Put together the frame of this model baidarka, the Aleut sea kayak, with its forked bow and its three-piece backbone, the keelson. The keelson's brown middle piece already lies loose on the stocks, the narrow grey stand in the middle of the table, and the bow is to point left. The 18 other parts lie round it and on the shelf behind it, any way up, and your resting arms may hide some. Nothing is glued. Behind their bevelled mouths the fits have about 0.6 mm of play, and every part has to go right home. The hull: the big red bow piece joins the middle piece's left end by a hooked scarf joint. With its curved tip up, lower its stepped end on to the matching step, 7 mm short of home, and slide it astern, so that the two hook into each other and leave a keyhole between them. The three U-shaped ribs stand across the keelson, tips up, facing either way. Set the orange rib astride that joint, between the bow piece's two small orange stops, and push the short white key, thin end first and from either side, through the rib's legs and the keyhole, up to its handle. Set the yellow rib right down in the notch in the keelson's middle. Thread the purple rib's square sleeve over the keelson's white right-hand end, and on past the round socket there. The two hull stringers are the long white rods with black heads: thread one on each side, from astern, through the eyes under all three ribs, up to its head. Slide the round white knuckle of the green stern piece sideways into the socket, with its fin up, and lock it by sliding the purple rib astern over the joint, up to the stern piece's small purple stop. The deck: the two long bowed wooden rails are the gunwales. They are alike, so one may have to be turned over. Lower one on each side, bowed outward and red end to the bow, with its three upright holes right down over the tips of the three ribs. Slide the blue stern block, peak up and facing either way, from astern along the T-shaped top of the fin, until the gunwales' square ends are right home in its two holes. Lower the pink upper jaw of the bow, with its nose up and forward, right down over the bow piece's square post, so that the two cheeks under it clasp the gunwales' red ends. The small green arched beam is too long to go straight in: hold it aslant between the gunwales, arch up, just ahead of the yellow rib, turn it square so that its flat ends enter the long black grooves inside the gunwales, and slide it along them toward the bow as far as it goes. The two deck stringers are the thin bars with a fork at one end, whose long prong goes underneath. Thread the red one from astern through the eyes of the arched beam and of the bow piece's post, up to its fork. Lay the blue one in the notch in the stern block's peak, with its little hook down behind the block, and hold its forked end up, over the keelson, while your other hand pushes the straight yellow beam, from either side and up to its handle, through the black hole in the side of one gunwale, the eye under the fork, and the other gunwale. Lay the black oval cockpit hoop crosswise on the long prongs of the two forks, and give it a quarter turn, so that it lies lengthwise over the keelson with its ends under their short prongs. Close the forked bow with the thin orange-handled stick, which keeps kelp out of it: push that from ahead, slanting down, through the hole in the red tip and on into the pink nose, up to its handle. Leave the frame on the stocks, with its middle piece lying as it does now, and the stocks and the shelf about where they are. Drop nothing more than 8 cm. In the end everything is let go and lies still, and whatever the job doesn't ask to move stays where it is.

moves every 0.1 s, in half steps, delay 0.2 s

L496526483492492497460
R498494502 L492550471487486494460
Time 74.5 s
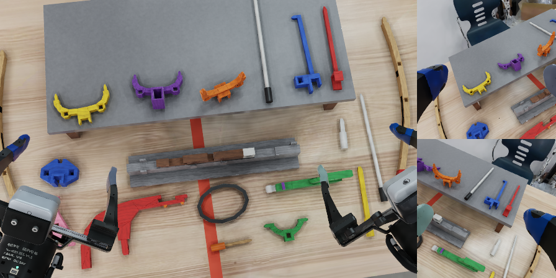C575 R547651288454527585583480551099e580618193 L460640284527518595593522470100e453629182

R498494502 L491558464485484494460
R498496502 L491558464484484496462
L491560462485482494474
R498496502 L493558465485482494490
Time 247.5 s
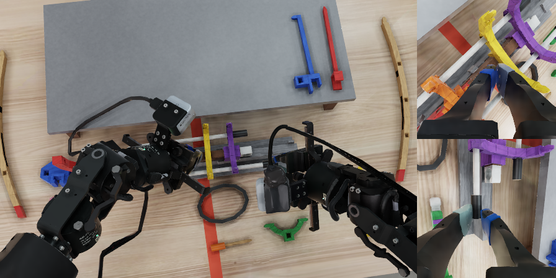C575 R527692292451577540487448585011e582626233 L497691295557576530576465445000e446632234

R494498501 L500500500
R494498501 L500502500
hold
L500504500
L500504500
L498504500
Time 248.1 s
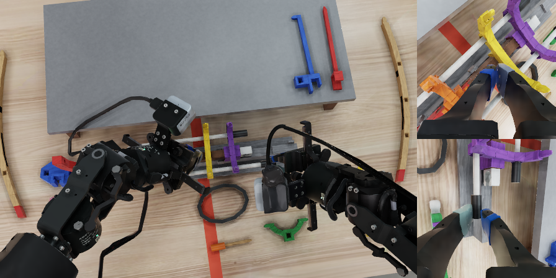C575 R526692292450577540487448585011e582626234 L497691295557576530576465445000e446632234

R494500499
R488500498 L498502500
R484498498
R484498498 L500500500
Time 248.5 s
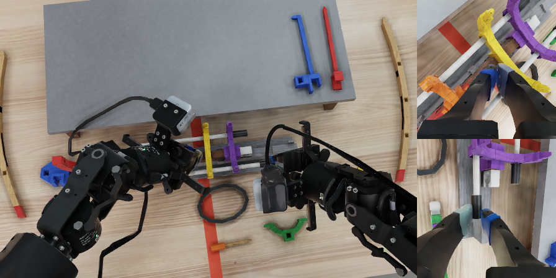C575 R525692292450577540487448585011e582626234 L497691295557576530576465445000e446632234

R484498498
R490500499
R490500499500498502500
R486500498
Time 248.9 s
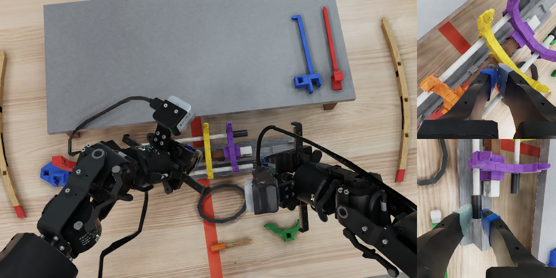C575 R523691292450577540487448585011e580627234 L497691295557576530576465445000e446632234

R482500498 L498502500
R484500498498500500500
R490500499
R488500498 L500504500
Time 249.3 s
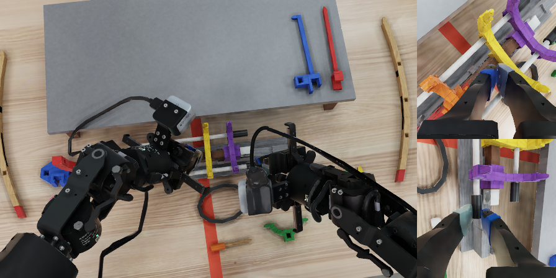C575 R520691292449577539487449585011e579628234 L497691295557576530576465445000e446632234

R486500498e499498510
R484500498e496498512
R486500498 L498500500
R492500499
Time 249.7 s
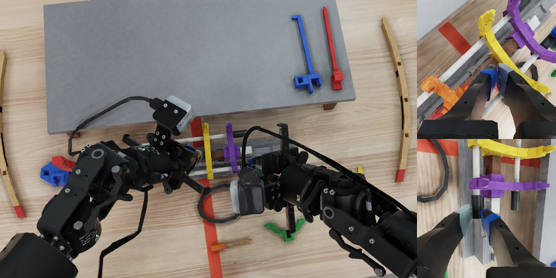C575 R517692291450577538487449585011e578629235 L497691295557576531576465445000e446632234

R494498499 L498498500
R494498499
R494498499
R494498499 L502500500
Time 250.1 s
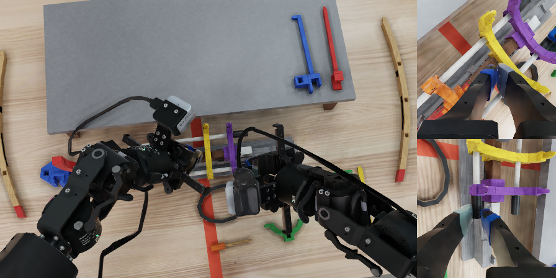C575 R516692291450578539487449585011e578629236 L497691295557576530576465445000e446632234

R494498499
R494498499 L500502500
R496498499 L500504500
R496498499 L500504500
R496498499
R496498499 L498502500
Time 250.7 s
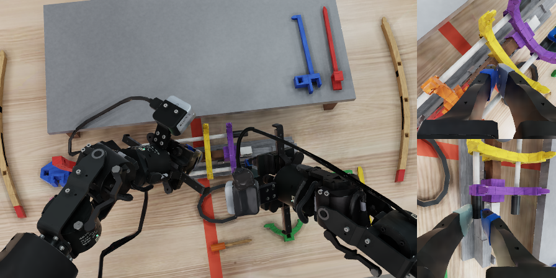C575 R516692291451578539487449585011e577629236 L497691295557576530576465445000e446632234

R496498499 L498500500
R496498499
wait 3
R498498500498500502525
R498498500498500502525
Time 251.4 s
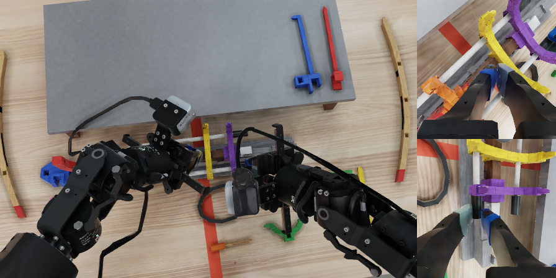C575 R516692291451578539487449585011e577629236 L497691295557576530576465445000e446632234

R512504504501502496515
R518508504501502494500
R516508502499502494500 L500502500
R512506502
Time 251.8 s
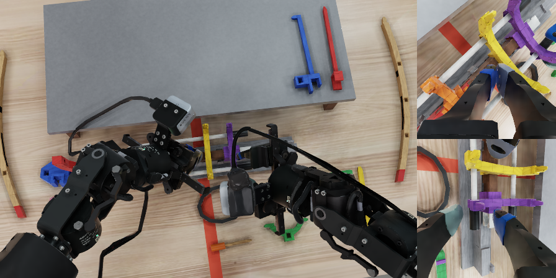C575 R513690290447576538488449585035e577629236 L497691295557576530576465445000e446632234

R506504501
R504502501 L498504500
L500504500
hold
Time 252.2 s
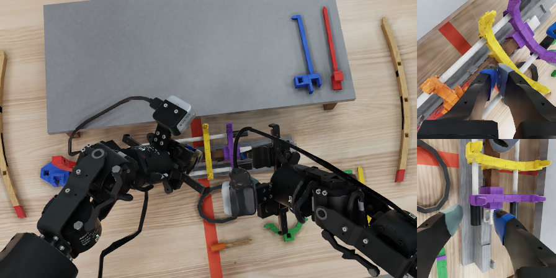C575 R514691290448577538487450585035e577629236 L497691295557576530576465445000e446632234

L498502500
L498500500
R507474495
R513448490 L500498500
R517442490499502490500
R524456487493504477500 L502500500
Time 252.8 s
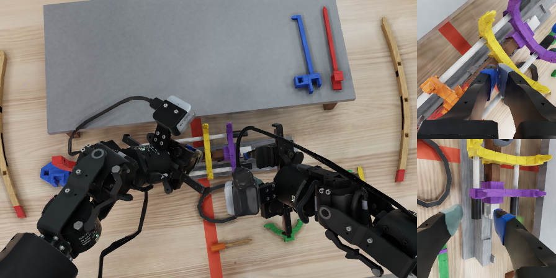C575 R516688290450578538487450586035e578628236 L497691295557576530576465445000e446632234

R528476489489506472493
R534488498492506471493e505486527 L502502500
R538498501492506469495e503484537 L500504500
R538498503492504467500 L498504500
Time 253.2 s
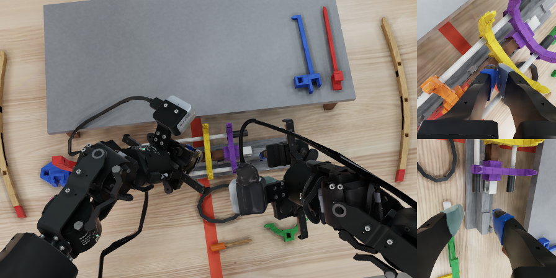C575 R523682288466588534483459589031e581626236 L497691295557576530576465445000e446632234

R536502501490506468500 L498504500
R532502500490506470500 L500502500
R536504501490506468500e489490537 L498502500
R538506503490508468500e491486541 L498500500
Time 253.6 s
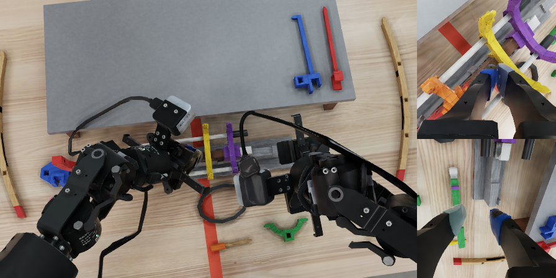C575 R532682288490595529479470593028e580625241 L497691295557576530576465445000e446632234

R542504503490506466500
R544506504491508464500 L500498500
R534506498490506468500 L502498500
R536508499490506468500e481488536 L502500500
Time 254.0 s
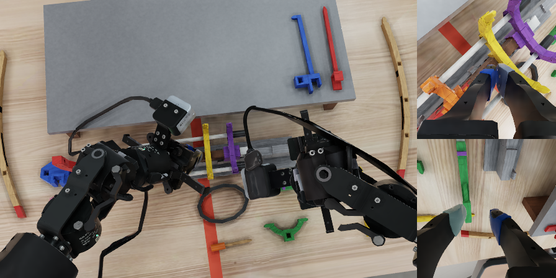C575 R541683288514597521479482596028e577624247 L497691295557576530576465445000e446632234

R534506500490506470500e485482540
R533502506493506473500 L500502500
R524504503495504479500 L500504500
R510504499495502489500 L500504500
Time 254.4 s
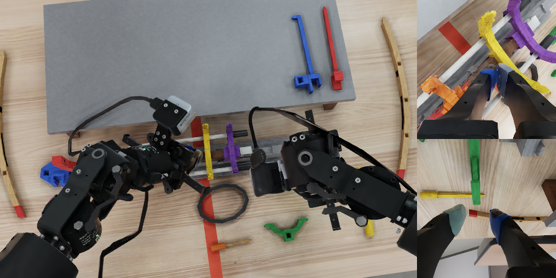C575 R549684288536592513481494598028e574622253 L497691295557576530576465445000e446632234

R504508499497502494500e493486521 L498504500
R506508501499502494500e495484522
R510510503499500494500 L498502500
R506512501499500494500
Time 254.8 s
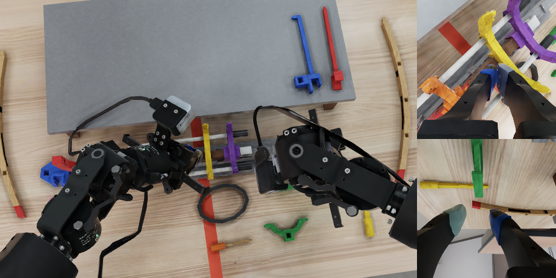C575 R552685288544589509483498598028e572622255 L497691295557576530576465445000e446632234

R504512499497500496500 L500500500
R502510498497500496500
R500506500
R494504499
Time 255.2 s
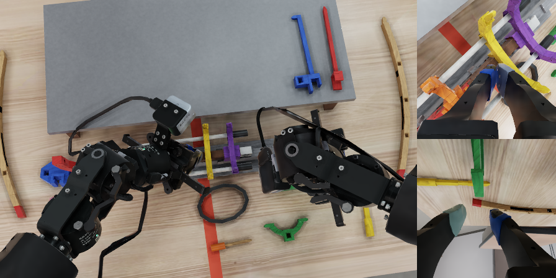C575 R554687288549587508484500599028e571621257 L497691295557576530576465445000e446632234

R496502499
R496502499 L498502500
R496502499
R496502499 L500502500
R496500499 L500504500
L498504500
hold
R502514500 L498500500
R506524503
R510526499 L500498500
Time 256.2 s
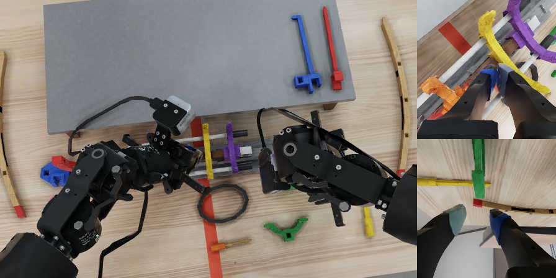C575 R554688288549587507483501599028e570622257 L497691295557576530576465445000e446632234

R508520497
R507518493
R505516495 L500500500
R507518495 L500502500
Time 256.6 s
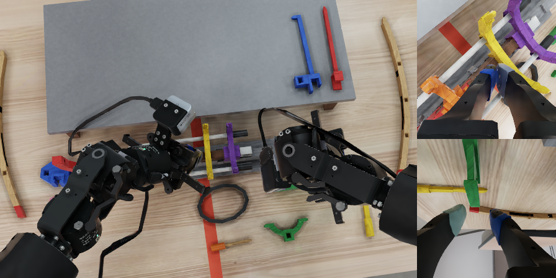C575 R555691289549587508483500599028e569622257 L497691295557576530576465445000e446632234

R507518495
R507518495 L500504500
R505512495 L498504500
R503506494500502498473e497510490
